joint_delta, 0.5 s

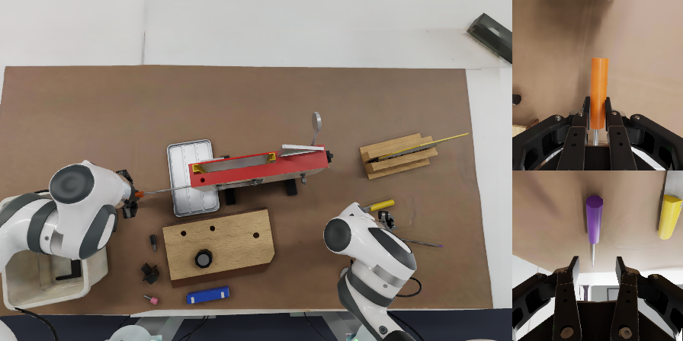R joints 35 -4 -13 -147 -42 110 -31, 361 -411 70, -9 -71 -69, 99 -13 0, 47. L joints -7 -1 -5 -136 8 134 -116, 486 356 72, -2 10 -100, 98 22 1, 19. Camera 451 16 885, 13 -3 -99, -1 -100 3

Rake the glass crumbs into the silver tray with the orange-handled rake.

R500500500500500500500501 L497494497493505496490481
